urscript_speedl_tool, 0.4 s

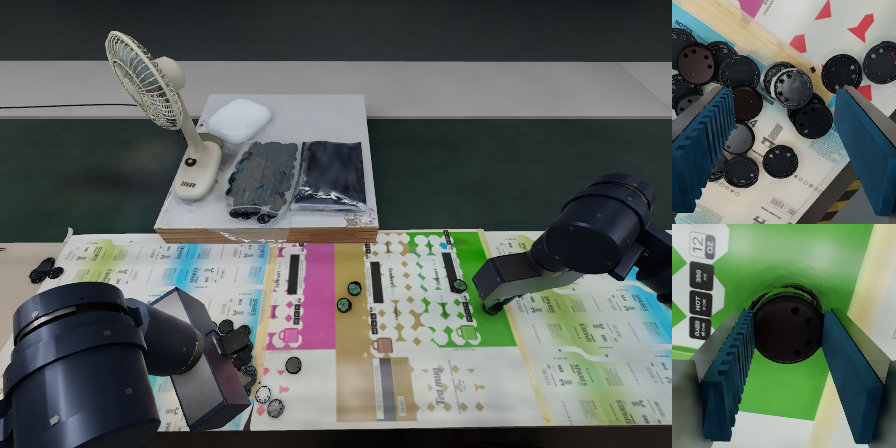R 321 567 226, 0 100 1, 98 0 18, 28. L -155 522 99, 11 99 8, 58 0 -81, 43. Camera 610, 1 81 59, 100 -1 0

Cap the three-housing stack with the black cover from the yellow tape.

speedl(in_tool([0.000, -0.001, 0.007, 0.00, 0.00, 0.00]), a=5) # right
rq_move(188) # right
speedl(in_tool([0.000, 0.000, 0.000, 0.00, 0.00, 0.00]), a=5) # left
rq_move(137) # left
